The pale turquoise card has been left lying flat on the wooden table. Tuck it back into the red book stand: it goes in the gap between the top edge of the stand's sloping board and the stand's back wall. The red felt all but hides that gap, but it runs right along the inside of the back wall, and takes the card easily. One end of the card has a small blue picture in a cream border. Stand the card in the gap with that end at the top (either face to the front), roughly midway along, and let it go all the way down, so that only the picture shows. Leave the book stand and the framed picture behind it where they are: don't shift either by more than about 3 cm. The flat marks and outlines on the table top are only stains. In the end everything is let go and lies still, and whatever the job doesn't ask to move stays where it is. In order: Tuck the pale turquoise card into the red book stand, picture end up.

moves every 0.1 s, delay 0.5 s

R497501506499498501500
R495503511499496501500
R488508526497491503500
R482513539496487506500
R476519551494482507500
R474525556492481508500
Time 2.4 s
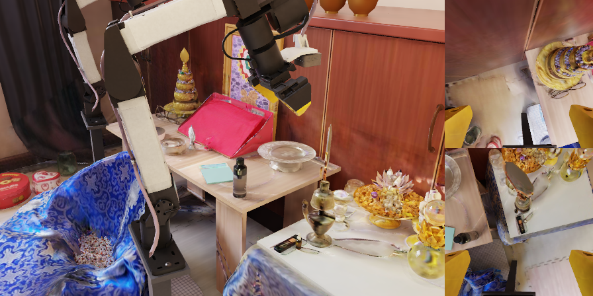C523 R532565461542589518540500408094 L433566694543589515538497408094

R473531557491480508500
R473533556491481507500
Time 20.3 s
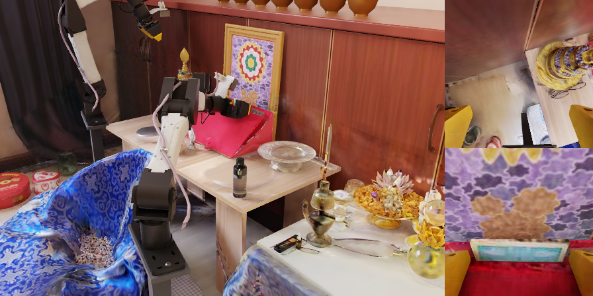C523 R516611614578521559560500420093 L433566694543589515538497408094

R479446488507501498500
R488454492507502499500
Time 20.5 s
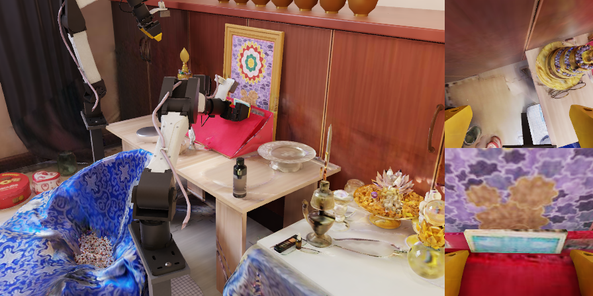C523 R515612612578523558560499420093 L433566694543589515538497408094

R494464495506502499500
R496473496505502499500
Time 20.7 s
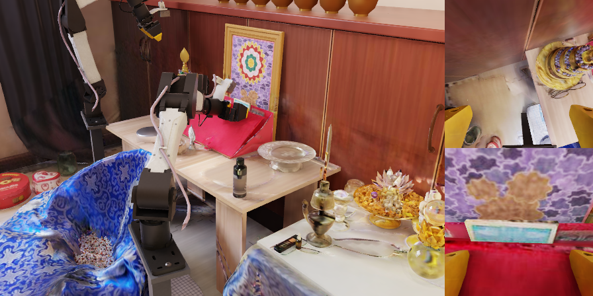C523 R514612610578524558560497420093 L433566694543589515538497408094

R496475497505502499500
R495475497505502499500
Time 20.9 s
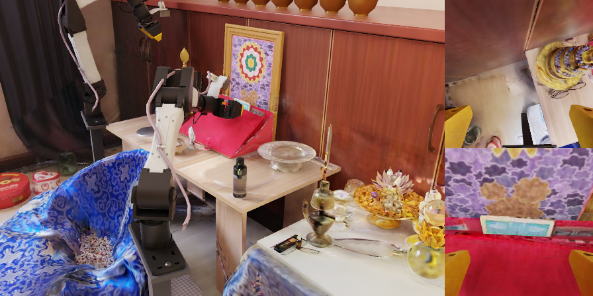C523 R508608608577524559561496421093 L433566694543589515538497408094

R495475497505501499500
R495476498505501500500
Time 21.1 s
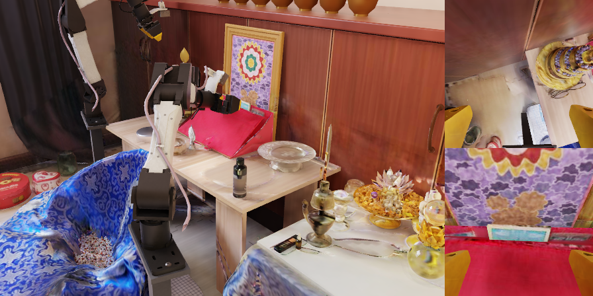C523 R507604607577523559561498421093 L433566694543589515538497408094

R497479499504500500500
R499488500
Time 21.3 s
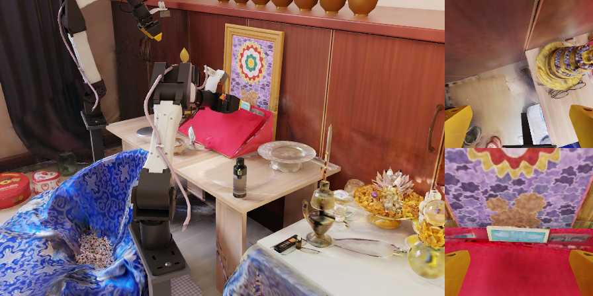C523 R507604607578523559561498421093 L433566694543589515538497408094

R500497501
hold
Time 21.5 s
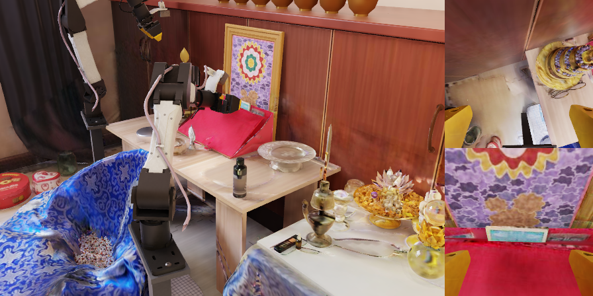C523 R507603607578522558560498420093 L433566694543589515538497408094

hold
R500502501
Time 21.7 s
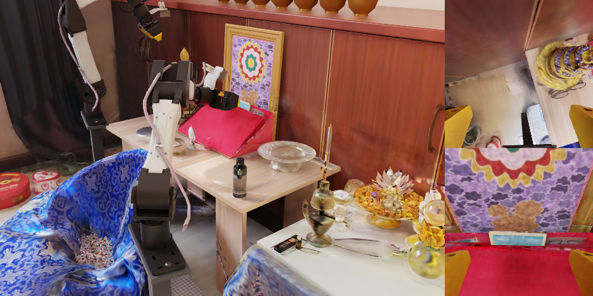C523 R506600606578521559560500420093 L433566694543589515538497408094

hold
hold
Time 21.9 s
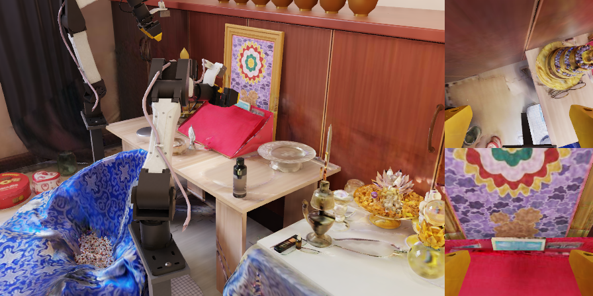C523 R506597606578520559560501420093 L433566694543589515538497408094

hold
hold
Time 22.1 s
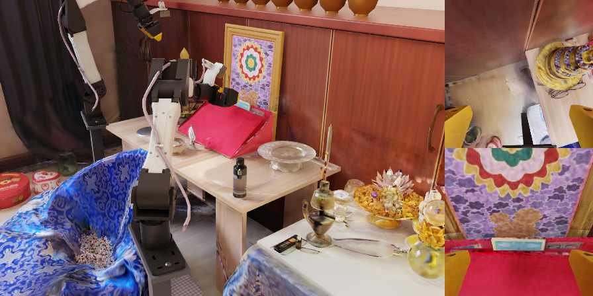C523 R506597606578520559560501420093 L433566694543589515538497408094

hold
hold
